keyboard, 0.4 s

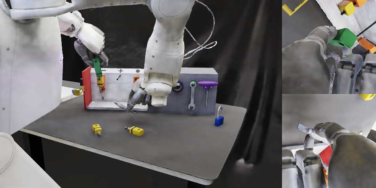R -48 351 943, -47 88 2, -13 -5 -99, 10, tips -39 -91 192, -37 -107 192, -23 -77 97, -3 -80 91, 15 -86 82. L -175 195 1030, -1 85 53, 100 -3 7, 23, tips -41 83 196, -41 114 196, -20 77 100, 0 78 93, 19 82 85. Camera 397, 0 29 96, 100 0 0

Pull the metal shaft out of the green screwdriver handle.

R> d35 f27 s15 i1 q7 l21 x10 L> x23
